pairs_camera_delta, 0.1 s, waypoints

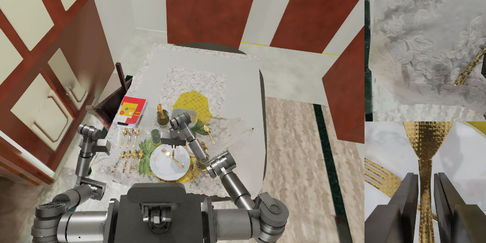R -55 164 1380, -3 51 86, 100 9 -2, 10. L -499 200 1312, -1 54 84, 100 2 -1, 80. Camera 1316, 3 -55 -83

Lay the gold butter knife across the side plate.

R: position x=+80 y=-27 z=+18 rotation rx=-0.3 ry=-0.4 rz=-0.9 grip=-10 | L: position x=-2 y=+2 z=+0 rotation rx=-0.1 ry=+0.0 rz=+0.0
